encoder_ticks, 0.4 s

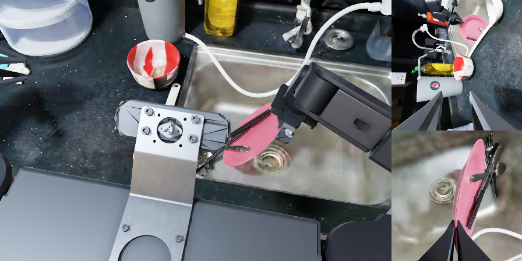R joints -57 37 71 -104 84 77 -61, 422 -161 -4, 3 19 -98, 28 94 19, 3. L joints 68 -98 -85 109 -10 -5 51, 310 356 196, 40 -85 -35, -35 21 -91, 35. Camera -49 -48 660, 53 11 -84, 20 -98 0
1403,2466,2856,868,3001,2923,1359,3,2822,928,1076,3294,1929,1986,2624,35

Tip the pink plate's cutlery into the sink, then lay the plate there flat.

1354,2424,2863,856,2861,3068,1484,0,2822,928,1076,3294,1929,1986,2624,36
